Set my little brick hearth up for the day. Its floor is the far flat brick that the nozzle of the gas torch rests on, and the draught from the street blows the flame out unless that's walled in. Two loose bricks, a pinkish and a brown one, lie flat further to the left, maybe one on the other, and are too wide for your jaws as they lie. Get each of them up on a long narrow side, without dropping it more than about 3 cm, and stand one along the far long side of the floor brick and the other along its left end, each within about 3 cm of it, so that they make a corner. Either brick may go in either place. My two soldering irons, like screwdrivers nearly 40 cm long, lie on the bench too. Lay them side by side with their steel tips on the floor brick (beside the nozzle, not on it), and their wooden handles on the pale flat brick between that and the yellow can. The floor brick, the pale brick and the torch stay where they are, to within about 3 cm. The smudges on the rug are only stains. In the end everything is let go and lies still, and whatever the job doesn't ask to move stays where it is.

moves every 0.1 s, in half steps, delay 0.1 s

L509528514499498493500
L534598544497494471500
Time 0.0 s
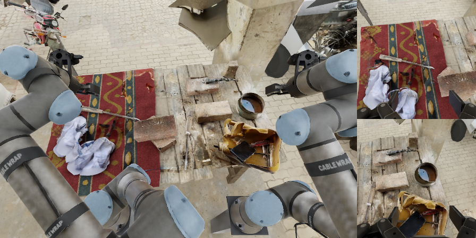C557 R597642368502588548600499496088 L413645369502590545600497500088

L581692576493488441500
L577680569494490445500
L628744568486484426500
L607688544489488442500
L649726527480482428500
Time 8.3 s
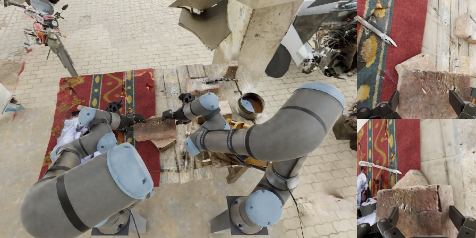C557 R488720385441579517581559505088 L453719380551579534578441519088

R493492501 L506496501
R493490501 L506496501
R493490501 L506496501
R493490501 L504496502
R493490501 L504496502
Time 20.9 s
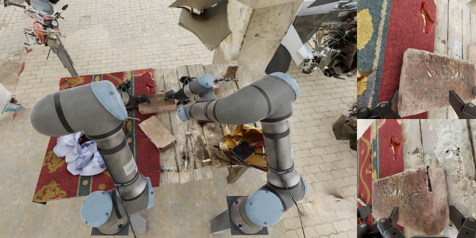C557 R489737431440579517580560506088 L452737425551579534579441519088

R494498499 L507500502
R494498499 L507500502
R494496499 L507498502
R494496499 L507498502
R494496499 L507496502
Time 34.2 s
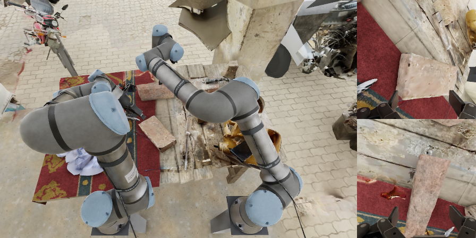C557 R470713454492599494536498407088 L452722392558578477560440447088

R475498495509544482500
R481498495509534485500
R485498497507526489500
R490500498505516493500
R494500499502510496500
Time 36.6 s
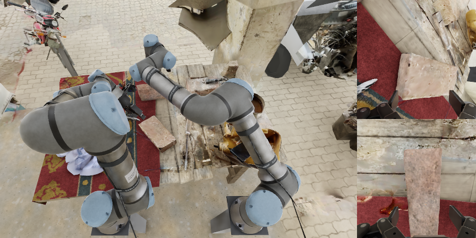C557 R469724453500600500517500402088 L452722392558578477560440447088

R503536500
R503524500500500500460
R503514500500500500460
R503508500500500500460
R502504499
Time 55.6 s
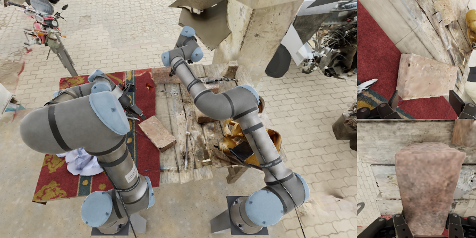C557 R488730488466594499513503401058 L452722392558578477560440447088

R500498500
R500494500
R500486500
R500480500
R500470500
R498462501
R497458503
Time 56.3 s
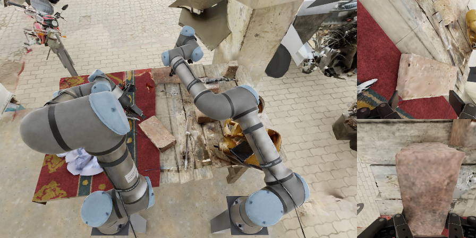C557 R488729487467594498514502401057 L452722392558578477560440447088

R497456503
R497464503
R497472503
R497480503
R497482503
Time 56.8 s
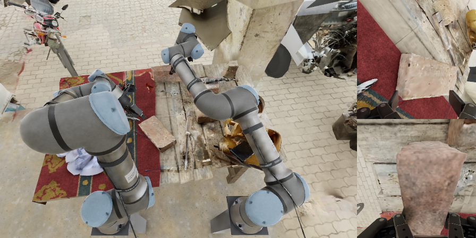C557 R488725487467594498514502401057 L452722392558578477560440447088

R497486503
R497486503
R497486503
R497486503
R497486503
R497486503
R497486503
R497486503
R497486503
R497486503
R508486506
R520486509
R531486513
R540486514
R537486511
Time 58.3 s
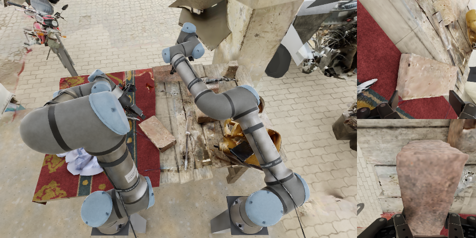C557 R491725488467594498513502401057 L452722392558578477560440447088

R539484509
R540482508
R542480510
R544480510
R546480512
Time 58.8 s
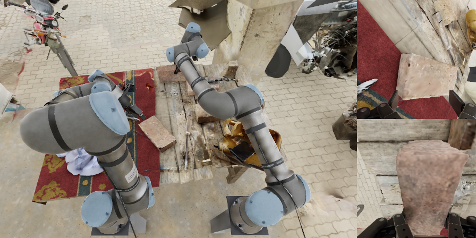C557 R498726489467594497513502401057 L452722392558578477560440447088

R546480512
R547480510
R543480508
R543482508
R543482508
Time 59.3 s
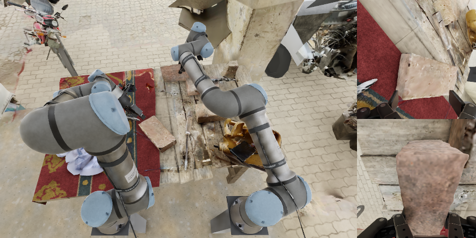C557 R505726490467594497513502401057 L452722392558578477560440447088

R544482510
R546482512
R546480512
R547480510
R547480510
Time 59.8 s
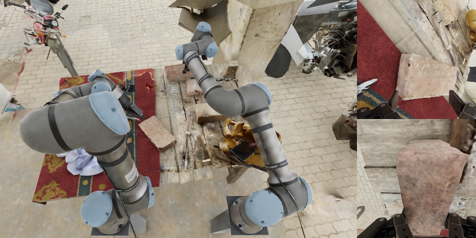C557 R512726491467594497513502401057 L452722392558578477560440447088

R548482507
R536482506
R536482506
R538482508
R540482508
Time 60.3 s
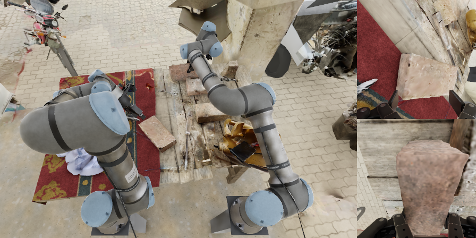C557 R518726492467594497513502401057 L452722392558578477560440447088

R543482508
R546482509
R546482509
R546482509
R547482510
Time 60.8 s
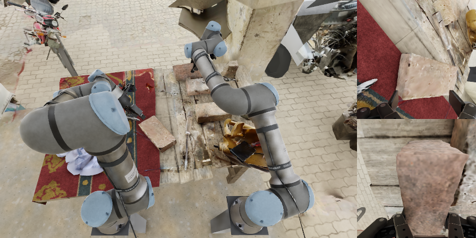C557 R525726493467594497513502401057 L452722392558578477560440447088

R536482506
R538482508
R538482508
R540484508
R544484510
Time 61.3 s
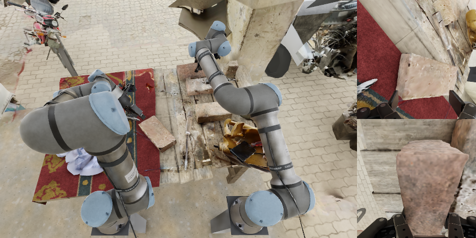C557 R532726494467594497513502401057 L452722392558578477560440447088

R546484512
R546484512
R544486513
R540498508
R538504505
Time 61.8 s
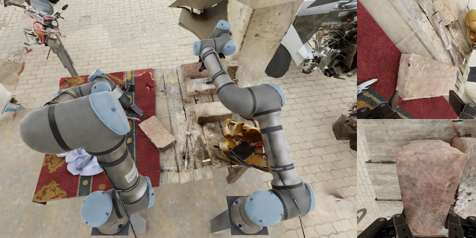C557 R539725495467594498513502401057 L452722392558578477560440447088

R528506503
R518508503
R510502502
R504498502
R503496503501502502514
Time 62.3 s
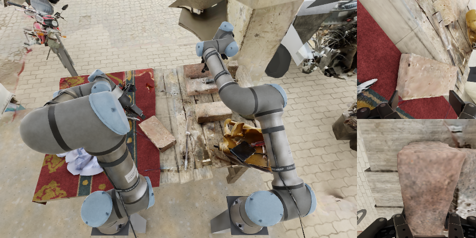C557 R542727495466594498513502401057 L452722392558578477560440447088

R503496503501502502514
R500496503501502502514
R500496503501502502514
R500496500500500500510
hold
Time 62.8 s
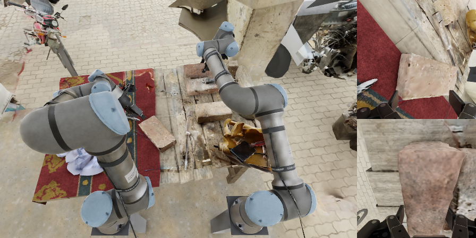C557 R542727495466594498513503401071 L452722392558578477560440447088

hold
hold
hold
hold
hold
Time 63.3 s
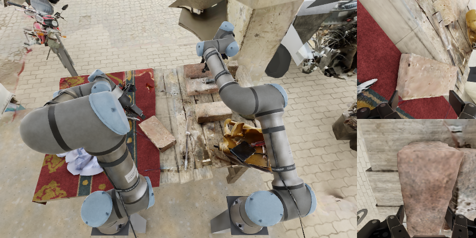C557 R542726495466594498513503401070 L452722392558578477560440447088

hold
R500490500
R500478500
R500468500
R500458500
R500454500
R500462500
R500460500501500502517
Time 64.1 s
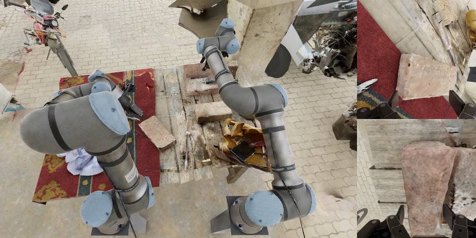C557 R542721495466594498513503401070 L452722392558578477560440447088

R500460500501500502517
R500456500500500500517
R500452500500502500517
R501450502
R500462500
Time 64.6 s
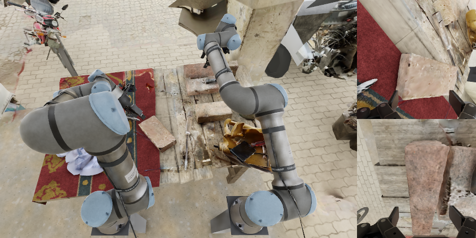C557 R542714495466594499513503401087 L452722392558578477560440447088

R500476500
R500486500
R500494500
hold
hold
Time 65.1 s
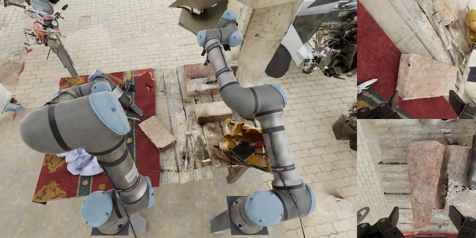C557 R542711495466594499513503401087 L452722392558578477560440447088

hold
R500504500
hold
hold
hold
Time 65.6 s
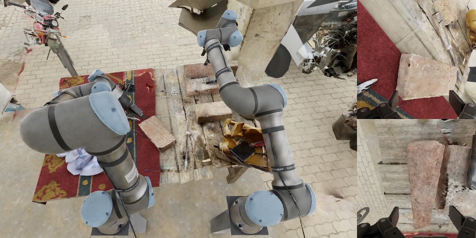C557 R542711495466594498512503401087 L452722392558578477560440447088

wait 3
R494500499
R479498494502498499500
R453498487502496496500
R423496475504492492500
R390490464507490486500
R362490448509488482500
R335488429512486480500
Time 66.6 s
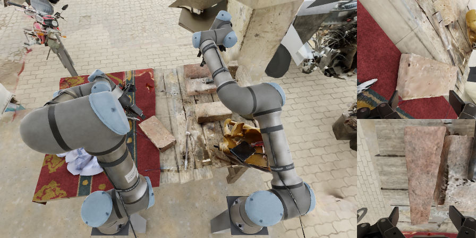C557 R532712492470595499516504401087 L452722392558578477560440447088

R314486410513484479500
R299486385517484476500
R290486362518482475500
R288486337521482475500
R339490368518486480500
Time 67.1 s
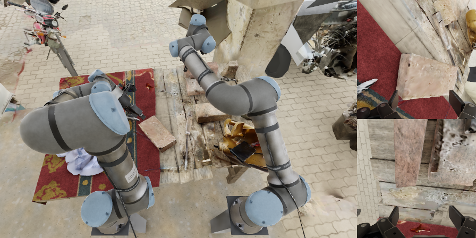C557 R503710476482598504525508403087 L452722392558578477560440447088

R347490349522484482500
R353490331524484482500
R352490301527482483500
R386492337523486487500
R395494319525486487500
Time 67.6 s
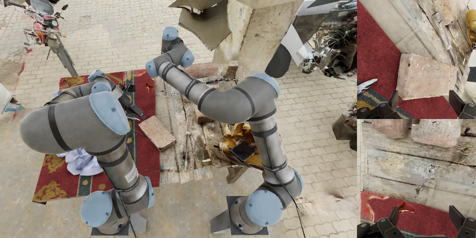C557 R479709452491599514534517407087 L452722392558578477560440447088

R409494305528486490500
R418496280532484492500
R432498263535484492500
R452500260537484495500
R474502265537484498500
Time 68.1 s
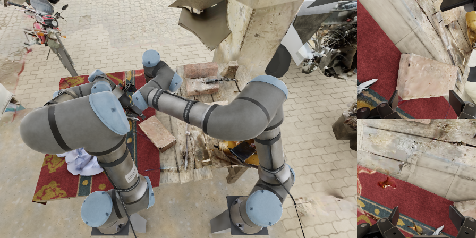C557 R466709421494596529542528414087 L452722392558578477560440447088

R495502276536484499500
R511504294534484503500
R526504315529486504500
R536506339528488506500
R540506363524488507500
